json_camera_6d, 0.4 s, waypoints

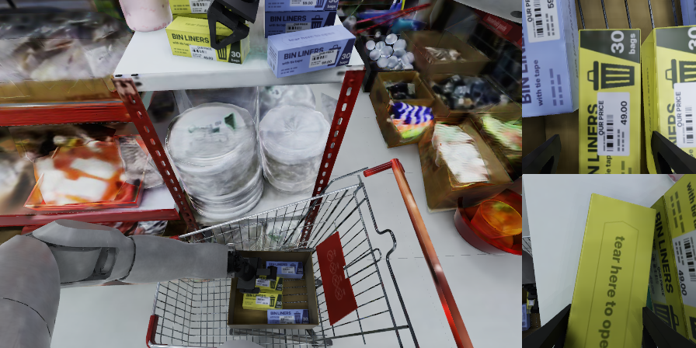R -74 -252 459, -50 32 81, 12 -90 43, 52. L -9 386 941, 41 56 72, -12 81 -57, 72. Base. Head 21 53. Camera 254, -1 -60 -80
{"right": {"position": [-0.074, -0.252, 0.459], "rotation": [-0.859, -0.310, -0.408, 0.121, -0.896, 0.427], "gripper": 0.052}, "left": {"position": [-0.009, 0.386, 0.941], "rotation": [0.903, -0.146, -0.404, -0.122, 0.815, -0.567], "gripper": 0.072}, "base": [0.000, 0.000, 0.000], "head": [0.369, 0.917]}

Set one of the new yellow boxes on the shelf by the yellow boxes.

{"right": {"position": [-0.074, -0.252, 0.458], "rotation": [-0.858, -0.311, -0.408, 0.121, -0.896, 0.428], "gripper": 0.029}, "left": {"position": [-0.007, 0.388, 0.944], "rotation": [0.903, -0.146, -0.404, -0.122, 0.815, -0.567], "gripper": 0.071}, "base": [0.000, 0.000, 0.001], "head": [0.369, 0.917]}
